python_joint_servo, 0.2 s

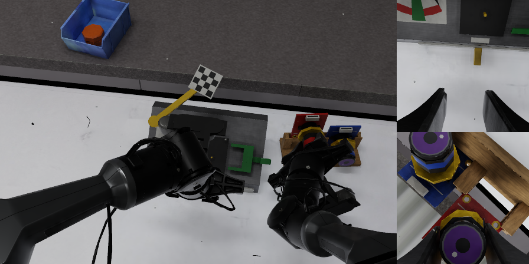R joints 28 120 -59 54 -44 105, 498 -177 86, 91 -15 -38, -17 69 -70, 34. L joints -45 115 -90 18 55 -58, 360 20 111, 36 1 -93, 2 -100 0, 32. Camera 18 -46 758, 57 10 -81, 18 -98 0
right.servo_j([0.482, 2.100, -1.038, 0.945, -0.771, 1.827])
right.gripper.move(0.034)
left.servo_j([-0.792, 2.011, -1.567, 0.306, 0.967, -1.011])
left.gripper.move(0.032)

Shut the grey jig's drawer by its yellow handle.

right.servo_j([0.481, 2.116, -1.032, 0.912, -0.785, 1.858])
right.gripper.move(0.000)
left.gripper.move(0.034)
